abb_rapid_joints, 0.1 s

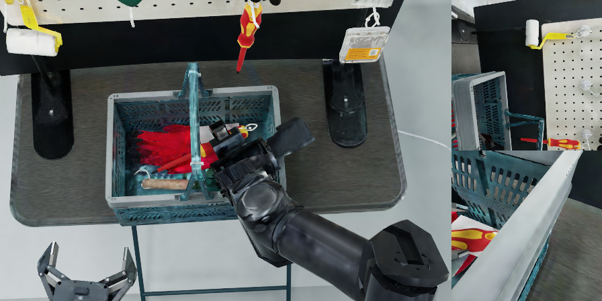R joints -49 -1 84 -39 -149 -21 -24, 599 -9 65, 61 16 -77, -67 -40 -62, 43. L joints 28 2 0 -95 -2 -22 -4, 397 206 172, 99 -11 -4, -11 -99 -6, 107. Camera 142 7 1190, 36 -2 -93, -5 -100 0
T_ROB_R: MoveAbsJ [-48.6,-0.6,83.5,-39.5,-149.1,-21.1,-23.6], vmax, fine, tool0;
T_ROB_R: g_MoveTo 43.5;
T_ROB_L: MoveAbsJ [28.4,2.1,-0.1,-95.3,-2.0,-21.6,-4.1], vmax, fine, tool0;
T_ROB_L: g_MoveTo 106.6;

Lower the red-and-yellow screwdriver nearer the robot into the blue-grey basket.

T_ROB_R: g_MoveTo 43.6;
